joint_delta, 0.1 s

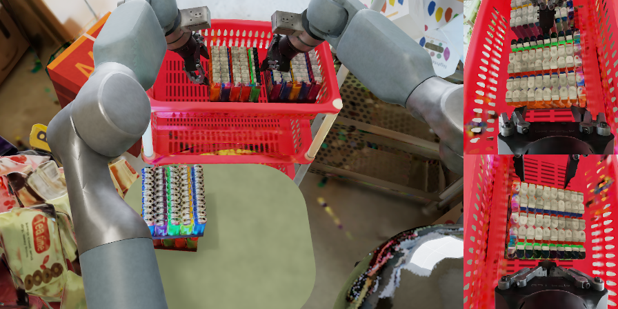R joints -145 -79 103 37 35 -16 -57, 745 -36 613, 26 29 -92, 96 0 28, 0. L joints 139 77 -73 -33 -68 -2 57, 741 98 610, 22 -42 -88, -97 0 -24, 70. Camera 3 184 1500, 49 -13 -86, -6 -99 11

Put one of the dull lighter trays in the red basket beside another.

R503504501508497495499500 L502501501509499497504499
